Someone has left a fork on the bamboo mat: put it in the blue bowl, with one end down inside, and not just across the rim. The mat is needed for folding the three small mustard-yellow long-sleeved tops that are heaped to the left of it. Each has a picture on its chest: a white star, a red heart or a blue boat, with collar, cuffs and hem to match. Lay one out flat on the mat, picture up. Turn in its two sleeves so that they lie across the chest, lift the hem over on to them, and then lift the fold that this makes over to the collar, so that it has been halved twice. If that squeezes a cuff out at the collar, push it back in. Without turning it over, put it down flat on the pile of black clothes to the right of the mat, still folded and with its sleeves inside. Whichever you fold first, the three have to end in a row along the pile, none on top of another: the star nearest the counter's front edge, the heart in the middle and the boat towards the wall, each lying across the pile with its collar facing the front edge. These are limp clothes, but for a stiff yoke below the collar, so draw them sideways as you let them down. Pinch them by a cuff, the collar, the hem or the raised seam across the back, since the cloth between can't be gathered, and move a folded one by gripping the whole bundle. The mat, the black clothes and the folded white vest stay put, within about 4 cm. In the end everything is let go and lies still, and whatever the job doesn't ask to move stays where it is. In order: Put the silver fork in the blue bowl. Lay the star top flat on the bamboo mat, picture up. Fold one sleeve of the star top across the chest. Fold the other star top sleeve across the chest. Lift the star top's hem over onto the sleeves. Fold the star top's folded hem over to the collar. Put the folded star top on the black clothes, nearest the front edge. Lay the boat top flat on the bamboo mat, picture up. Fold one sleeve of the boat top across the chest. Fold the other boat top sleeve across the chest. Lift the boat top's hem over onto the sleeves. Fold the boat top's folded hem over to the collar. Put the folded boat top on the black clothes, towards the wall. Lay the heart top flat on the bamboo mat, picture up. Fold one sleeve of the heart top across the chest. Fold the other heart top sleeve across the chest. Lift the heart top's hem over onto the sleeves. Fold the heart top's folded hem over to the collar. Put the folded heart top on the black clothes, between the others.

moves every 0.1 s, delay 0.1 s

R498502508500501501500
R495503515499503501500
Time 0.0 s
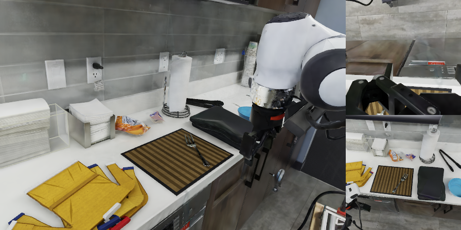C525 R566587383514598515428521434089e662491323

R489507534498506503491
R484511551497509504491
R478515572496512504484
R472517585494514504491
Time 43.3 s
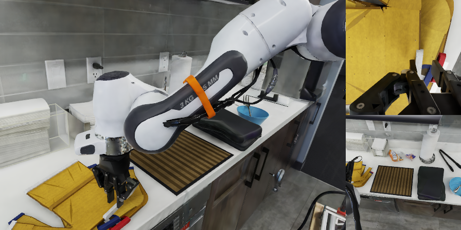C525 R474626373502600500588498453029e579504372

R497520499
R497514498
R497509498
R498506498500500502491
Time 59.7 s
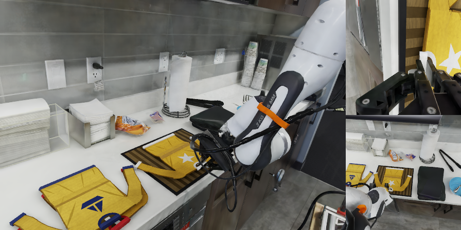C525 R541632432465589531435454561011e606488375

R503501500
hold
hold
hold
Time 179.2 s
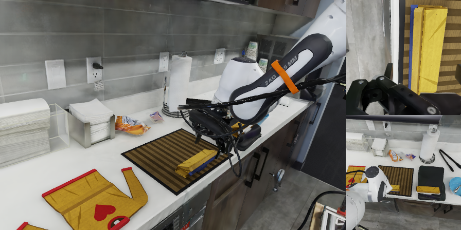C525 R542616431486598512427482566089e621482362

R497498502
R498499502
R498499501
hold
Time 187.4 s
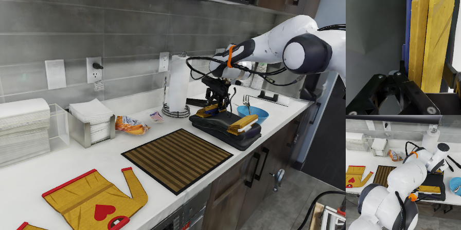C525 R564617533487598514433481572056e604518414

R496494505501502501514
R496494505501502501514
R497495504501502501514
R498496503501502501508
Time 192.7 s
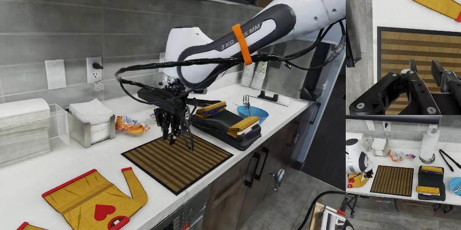C525 R506601415497600500423498563028e606486366

R458530427500502498500
R456535429
R454539430
R452541431
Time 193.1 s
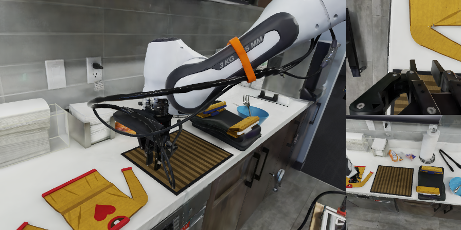C525 R497608389499600500422499563028e600488362

R453538440
R454535448
R461527465
R467521478
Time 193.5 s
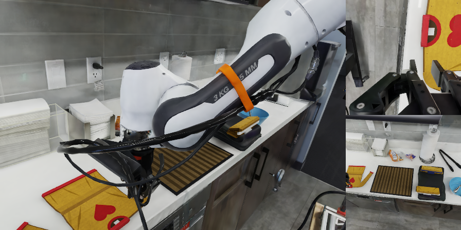C525 R488618368500600500422500563028e591492360

R475513492
R480508501
R484504505
R485503505
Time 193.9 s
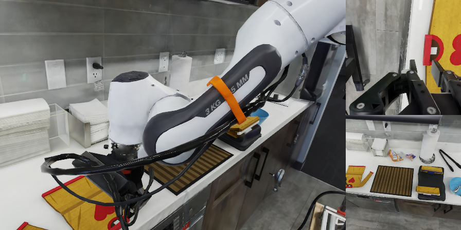C525 R484622362500600500423500563028e586495359

R486503505
R487504505
R489504505
R492504504
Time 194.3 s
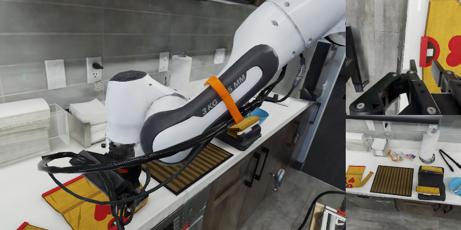C525 R482622363499600500423499564028e585496359

R496502503
hold
R502498500
R503497499
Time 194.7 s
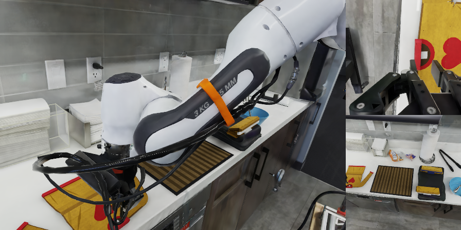C525 R480623364499600500424499565028e583498360

R503497499
R503498499
R503498499
R503498500
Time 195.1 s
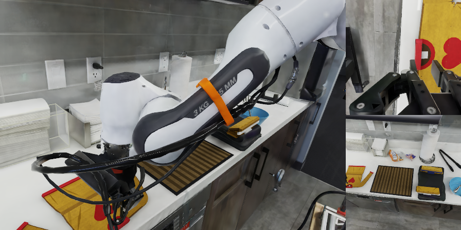C525 R480623364500600500424500565028e583498360

R503498500
R503498500
R503498500
R503498500
R503499500
R503500500
R502501500
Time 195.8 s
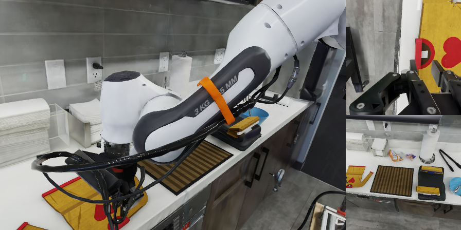C525 R480622364500600500424500565028e584497360

hold
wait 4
R499508499
R499516499500501500500
R499523498
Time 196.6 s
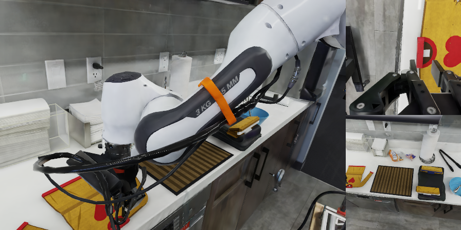C525 R481623364500600500424500565028e584497360

R497528498
R495528499
R493527499
R492525500
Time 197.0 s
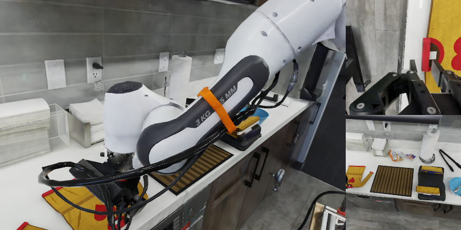C525 R483628363501600500424501565028e582499360

R492523500
R492518500
R492513500
R492509500499501501492
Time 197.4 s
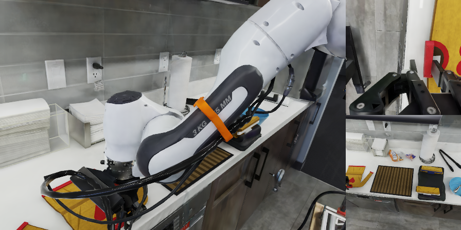C525 R483633363501600500424501565028e580500360

R492507500499501501492
R493508499499500501495
R495508498
R495508498
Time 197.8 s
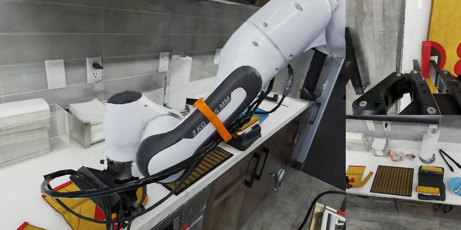C525 R482633364500600500425500566020e580501360

R496507498
R497506498
R498502499
R499502498
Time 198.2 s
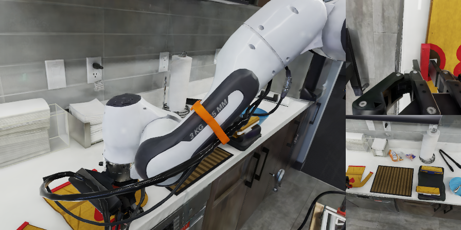C525 R481634364500600500425500566021e579502361

R500502498
R500502498500500500480
R500502498500500500480
R501502499500500499483
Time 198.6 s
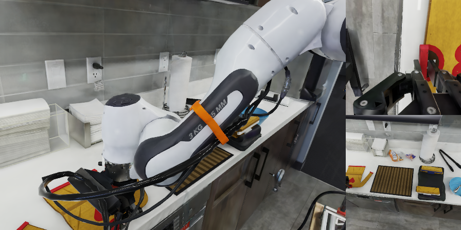C525 R480634364499600500425499566014e578502361

R503502499500500499490
R503502499500500499490
R503502499500500499490
R503502499
R503502499
R503502499
R503502499
R503502499
R503502499
R503502499
R503502499
R503502499
R503502499
R503502499
R503502499
R503502499
R503502499
R503502499
R503502499
R503502499
R499493503501500501490
R494485507503500502490
R486467515505500505490
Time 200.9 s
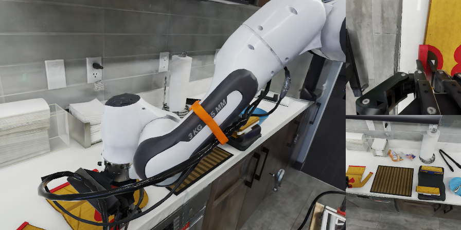C525 R480634364499600500424499565011e578502361

R477450523508500508490
R472435530510501511490
R472426534512501512490
R473423537513501513490
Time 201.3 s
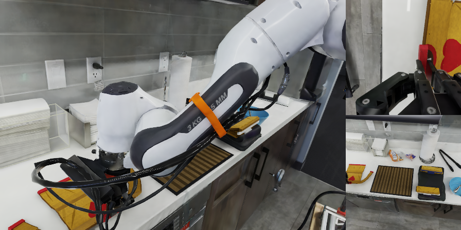C525 R472626368492600505424491564011e580501360

R474425538514502513490
R474429540514502514490
R472432541514502515490
R472434543515502516490
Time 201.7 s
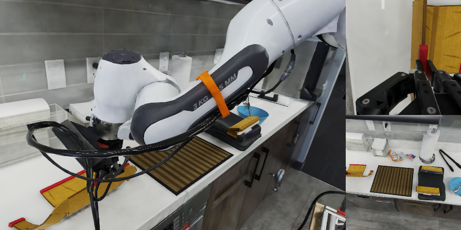C525 R462608379479596518427473562011e584497359

R472434544515502516490
R476433545515502516490
R480432546514502516490
R489431549514502515490
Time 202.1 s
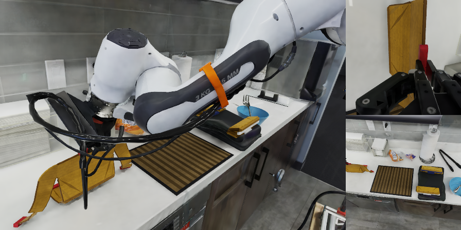C525 R452593391465588531432453557011e585496359

R496430552513502515490
R510437558511502513490
R520444562509501512490
R536459567506501509490
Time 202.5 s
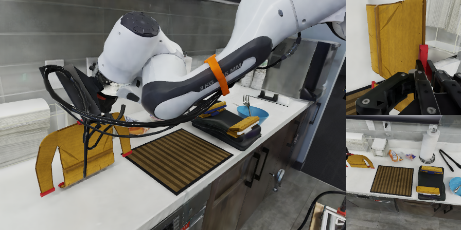C525 R448578407454578542440438551011e588494361

R548471570503501506490
R557480571502501504490
R561483569501500503490
R562484566
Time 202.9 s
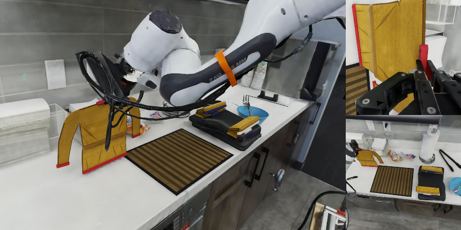C525 R457573429451574546445433549011e593492365

R563485564500499502490
R561485560
R559486557500499502490
R557487552
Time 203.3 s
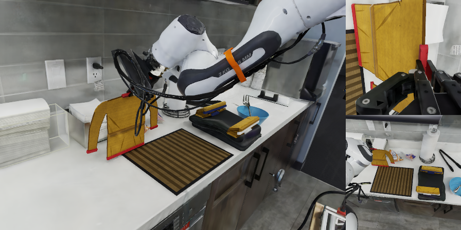C525 R472573451450573547446432549011e599490370

R556488549
R554489546
R553489544
R545488534
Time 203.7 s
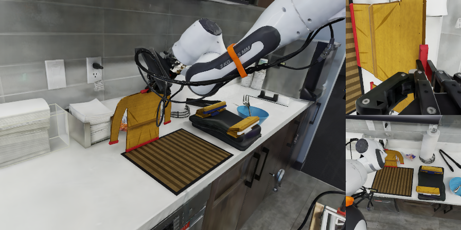C525 R486575468450573546446432550011e602490374

R538487525
R525486511
R516485501
R511484495
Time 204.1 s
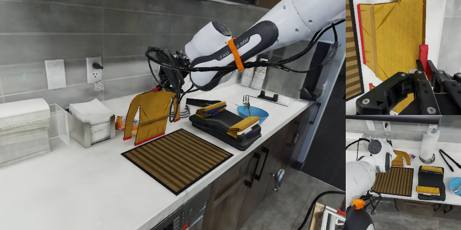C525 R494576478450573546446432550011e605490378

R509484494
R510484495
R511484496
R511485496
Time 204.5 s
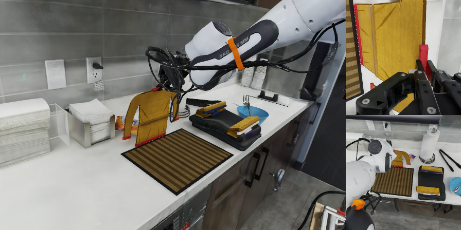C525 R494575478449573546446432549011e605490377

R509489496
R506494497
R502499498
R500502500
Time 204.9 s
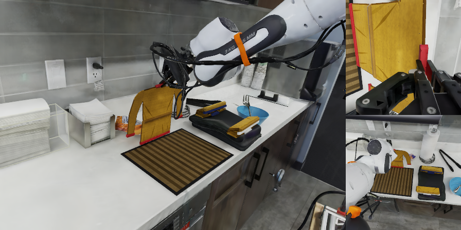C525 R497571477449572546446431548011e608488375

R498503501
R497502502
R497502503
R497501503
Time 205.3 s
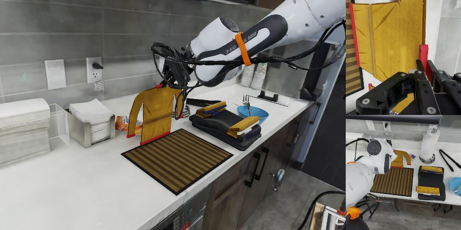C525 R498571476449572546446431549011e609488375

R497501503
R497501503
R497501503
R497501503
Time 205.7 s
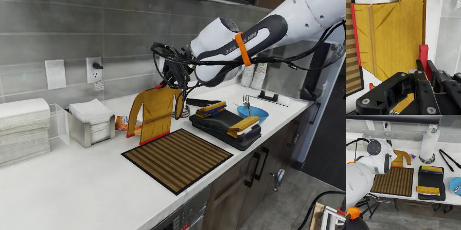C525 R498572476449572546446431549011e608488375

R497500503
R498499502
R499499501
hold
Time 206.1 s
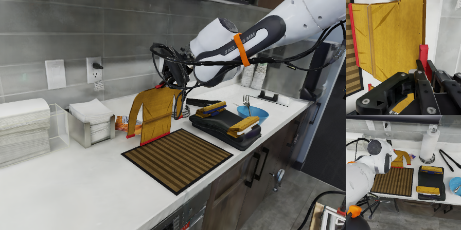C525 R497572477449572546446431549011e608488375

hold
hold
hold
hold
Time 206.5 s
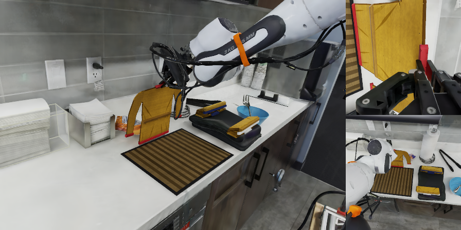C525 R497572477449572546446431548011e608488375

hold
hold
hold
hold
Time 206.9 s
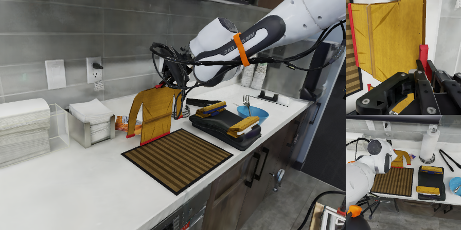C525 R497572477449572546446431548011e608488375

hold
hold
hold
hold
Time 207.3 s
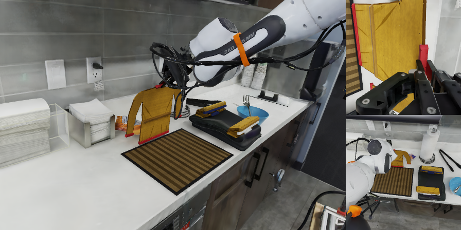C525 R497572477449572546446431548011e608488375

hold
hold
hold
hold
